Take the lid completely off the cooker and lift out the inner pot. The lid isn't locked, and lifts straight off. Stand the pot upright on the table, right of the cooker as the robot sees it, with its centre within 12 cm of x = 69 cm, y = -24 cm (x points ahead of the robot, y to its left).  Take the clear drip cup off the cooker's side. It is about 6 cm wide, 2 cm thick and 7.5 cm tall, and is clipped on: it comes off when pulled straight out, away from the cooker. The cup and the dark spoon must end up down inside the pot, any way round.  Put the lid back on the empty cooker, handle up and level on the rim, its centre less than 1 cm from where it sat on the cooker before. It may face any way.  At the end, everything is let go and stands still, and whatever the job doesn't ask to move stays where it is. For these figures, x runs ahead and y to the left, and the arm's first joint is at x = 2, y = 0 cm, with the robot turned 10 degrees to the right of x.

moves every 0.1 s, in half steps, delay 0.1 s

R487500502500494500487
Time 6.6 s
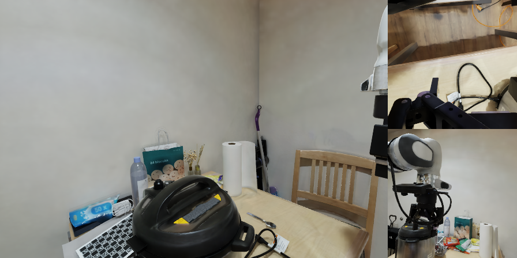C509 R596546342496600498412495452088e646463234

R474500505500488500487
R443498511500472500490
R417496519502460499500
R382492527502444499500
R357490533500434500500
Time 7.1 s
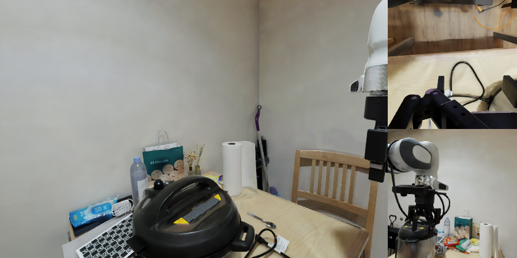C509 R587546342497600499421497439075e646460240

R341490539499426498500
R336492542497424499500
R333494544496422498500
R333494547496422498500
R330494546498422497500
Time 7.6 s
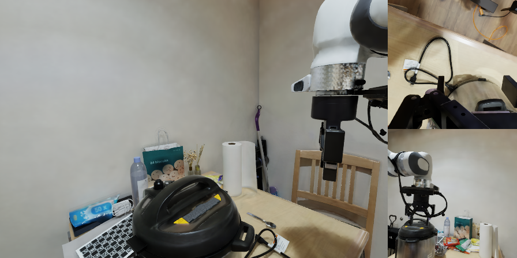C509 R560545346497600499457498410075e639452259

R330494546499422498500
R327494546499422498500
R327494546499422498500
R327492546499422498500
R325494547499422498500
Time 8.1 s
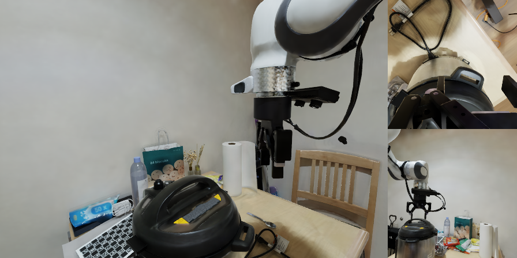C509 R531544352499600500504500400075e621447277

R329494545497424499500
R332494543497426499500
R346494538496432498500
R360492534498436497500
R377490528496444498500
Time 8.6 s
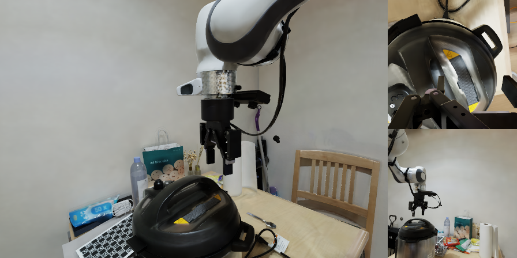C509 R504543358499600502546502411075e601450288

R392490525496450498500
R412490519496460498500
R427490516496466498500
R446490512496474498500
R458490508496480498500
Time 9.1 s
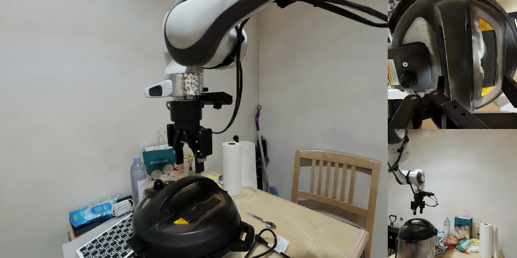C509 R489543361499600502566502425075e589455294

R473490506496488498500
R482490505496492498500
R488490503496494498500
R491490501497496499500
R493490500
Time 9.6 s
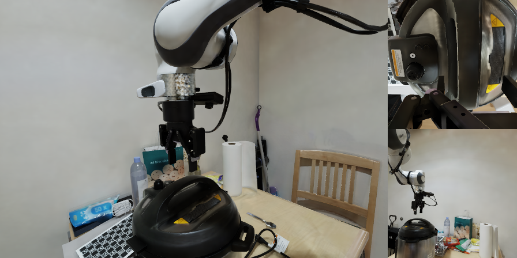C509 R486543362500600502569501427075e586457296

R493492500
R494492499
R494496499
R496500501
R497502499
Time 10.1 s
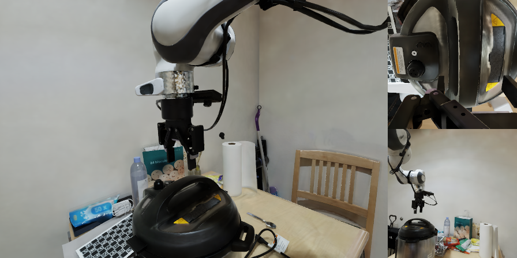C509 R485542362500600501570501428075e586457297

hold
hold
hold
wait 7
R507514503500498500495
R512528507500498500495
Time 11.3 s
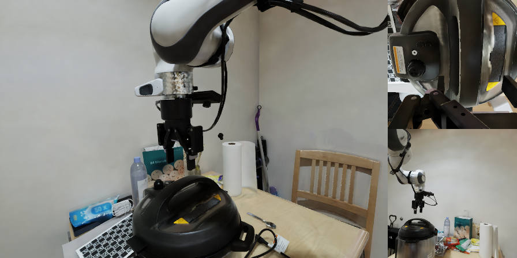C509 R485542362500600501570500428074e585457297

R515548509498496501486
R517566511498496501490
R509574511501498502493
R505574508
R501562504
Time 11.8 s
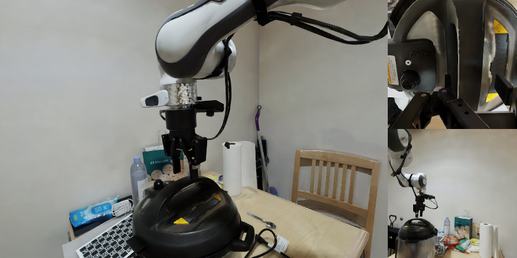C509 R488551364501600499571498429060e585458298

R498550501
R497530502
R497518502
R498510504
R499508503
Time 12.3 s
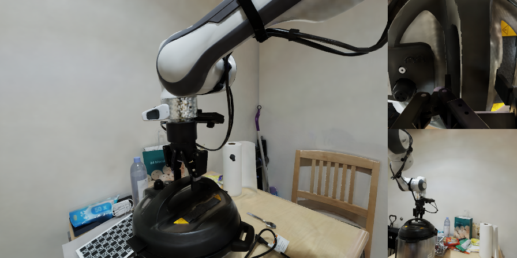C509 R488556363502600499571498429060e583459299

R499510503
R501508502
R503506501501498502460
R504500499501498502460
R504498499500500500460
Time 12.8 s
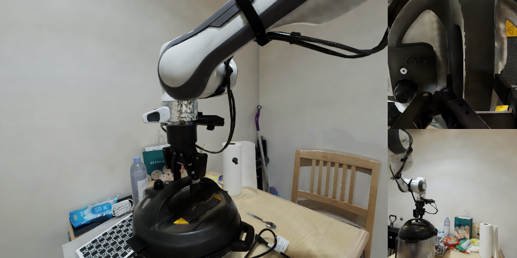C509 R488558364500600500571500430048e584459299

R503496498500500500460
R503494498500500500462
R502494499500500500466
R502494499500500500465
R500494500500500500465
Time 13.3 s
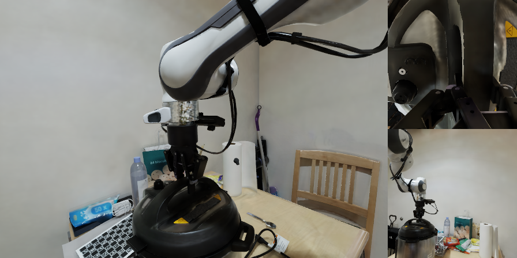C509 R488558364500600500571500430035e584458298

R500494500
R500494500
R500494500
R500494500
R500494500
R500494500
R500494500
R500494500
R500494500
R500494500
R500494500
R500494500
R500476500
R500458500
R504432502
R506412506
R534412523501510502490
R560420537501520502490
R601446556500528500490
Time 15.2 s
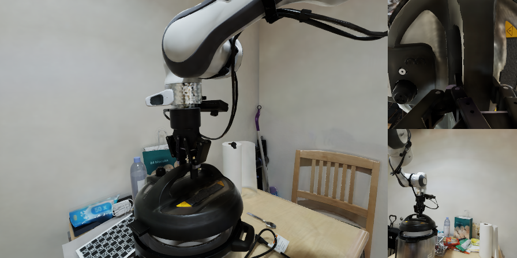C509 R492545365500600500570500428035e589455297

R632470567500534500490
R653492570500540500490
R660504566500542500490
R657506562500544500490
R650504562502544503490
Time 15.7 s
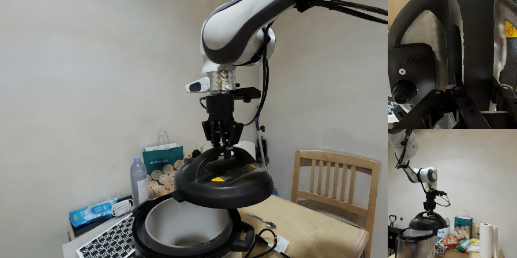C509 R520542379502600498554498416035e600451294

R645504565505546504490
R643502569505546504490
R644502571507546503490
R645502575507544503490
R646502577508544502490
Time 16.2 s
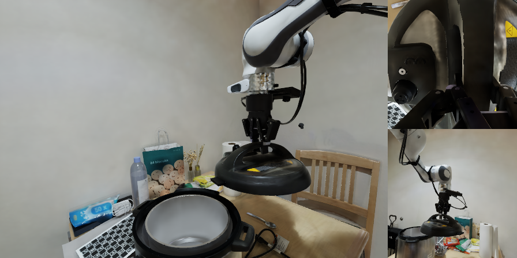C509 R550542391501600497532497405035e609449292

R645504580507542500490
R645512580507542500490
R644520583509544499490
R640538583508544497490
R637554582508546497490
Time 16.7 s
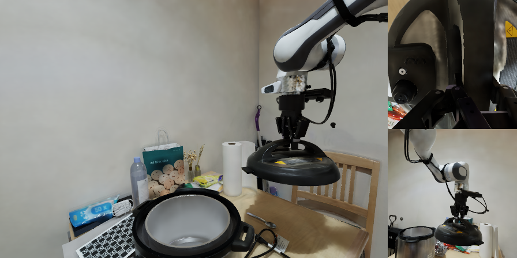C509 R580545402499600497508497400035e614449294

R626580583505548497490
R616602582505552497490
R595628576505552497490
R580644572505550497490
R566656564505546497490
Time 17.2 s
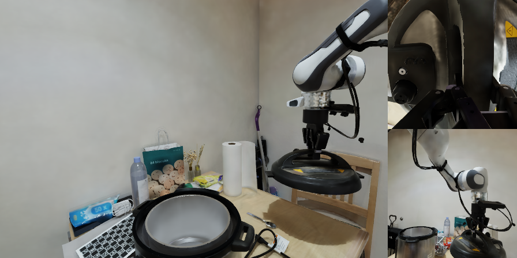C509 R603562412499600498481498402035e613452303

R561662561505542497490
R555660555505540497490
R551654553505542497490
R538640544505532497490
R523628540505522497490
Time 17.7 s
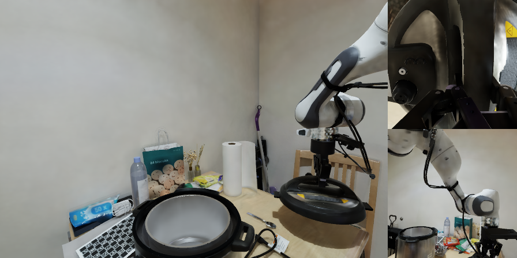C509 R614594417498600498459497409035e607461320

R511608536505512497490
R504592536505508497490
R502574537505504497490
R504560536506502498490
R507546533506502498490
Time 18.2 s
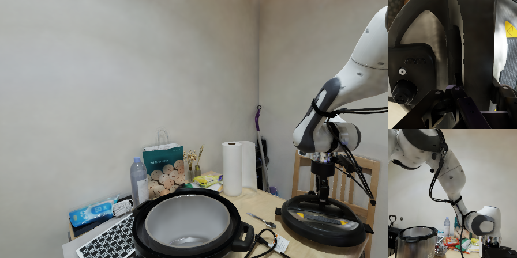C509 R613609417499600497455497411035e604468328

R509536532506502498490
R510528530506500498490
R510522530506500498490
R509522528506500498490
R509522528506500498490
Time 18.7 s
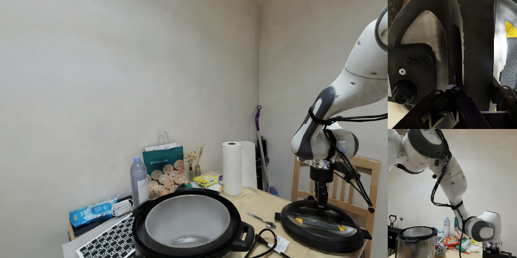C509 R613613418499600497455497411035e604471332

R507518526506500498490
R509514525
R509510525
R508510523
R508510523505500497525
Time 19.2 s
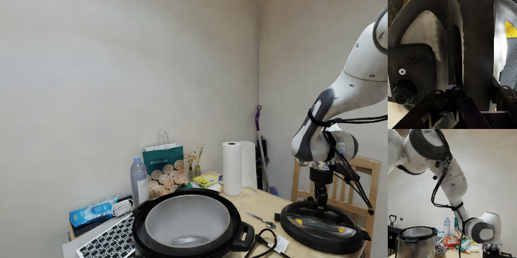C509 R613614418499600498455498411035e604471332

R508510523505500497525
R509508521503500498525
R509512511502500499518
R510518501499500498509
R507522493
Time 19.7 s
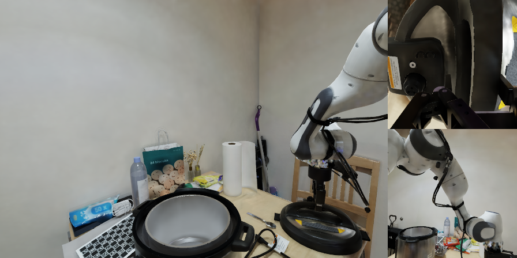C509 R614613423499600501455501411061e604472333

R503520491
R503512493
R499504496
R497496499
R497494499
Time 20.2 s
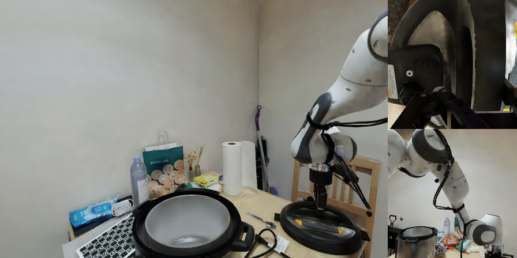C509 R615616422500600500455500411060e603473334

R496494498
R498496497
R497496495
R497496495
R498496497
R499496496
R499496496
R499496496
R499496496
R499496496
R499498496
R501498494
R501498494
R501498494
R499500496
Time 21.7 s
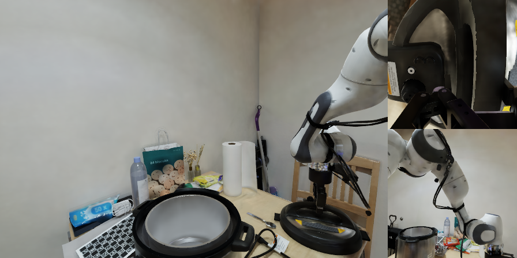C509 R615616422500600500455500411060e603473334

R499500496
R498502497
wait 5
R500482500
R501462502
R488424503500502500476
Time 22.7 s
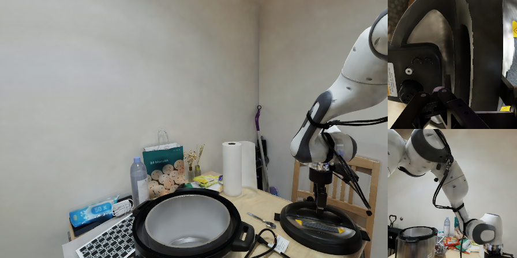C509 R614615421500600500455500411060e603472332

R477394505500502500476
R429406515501518497480
R388428525501534497489
R353470531499542496500
R340504540498546494500
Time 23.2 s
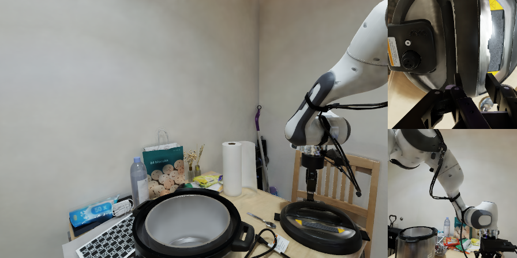C509 R599599423497600500445498416036e600467327

R341532546500546493500
R347552554499546491500
R365578557500546493500
R380598557498548494500
R414614551499540496500
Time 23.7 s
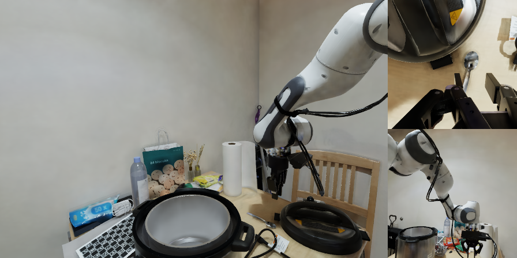C509 R568606427499600500424499436036e588475329

R440622547499530496500
R467616541501520497500
R482604538503512498500
R488584536504508499500
R491566534506506501500
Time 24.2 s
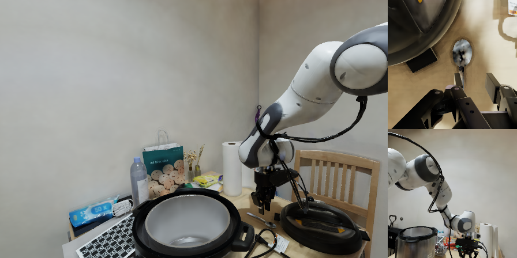C509 R563622428501600498418499442036e582486335

R492546532506506501500
R494530530506506501500
R492522529506506501500
R494518528506506501500
R495518525504506502500
